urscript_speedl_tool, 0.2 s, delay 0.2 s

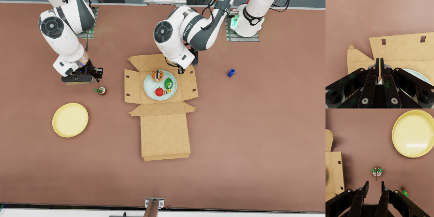R -337 796 413, 0 100 0, -100 0 -4, 36. L 106 811 502, 31 93 21, 2 21 -98, 6. Camera 927, 0 95 32, 100 0 0

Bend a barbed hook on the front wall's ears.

speedl(in_tool([0.000, 0.000, 0.000, 0.00, 0.00, 0.00]), a=5) # right
rq_move(153) # right
speedl(in_tool([0.059, -0.072, 0.049, 0.14, -0.09, 0.01]), a=5) # left
rq_move(253) # left
